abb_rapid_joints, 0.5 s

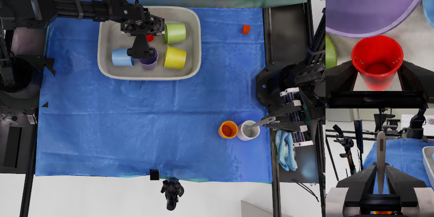R joints 106 -30 71 97 -94 -48, -157 -303 244, -16 99 -1, 99 16 1, 11. L joints 21 26 7 17 49 100, 212 45 35, 28 -4 -96, 0 100 -4, 52. Camera -270 -28 896, 21 0 -98, 2 -100 0
T_ROB_R: MoveAbsJ [105.9,-30.0,70.6,96.5,-94.1,-48.4], vmax, fine, tool0;
T_ROB_R: g_MoveTo 10.7;
T_ROB_L: MoveAbsJ [21.0,25.7,7.5,17.5,49.3,99.7], vmax, fine, tool0;
T_ROB_L: g_MoveTo 52.2;

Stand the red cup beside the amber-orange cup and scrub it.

T_ROB_R: g_MoveTo 0.0;
T_ROB_L: MoveAbsJ [18.4,15.8,-1.0,12.7,59.5,97.2], vmax, fine, tool0;
T_ROB_L: g_MoveTo 11.7;
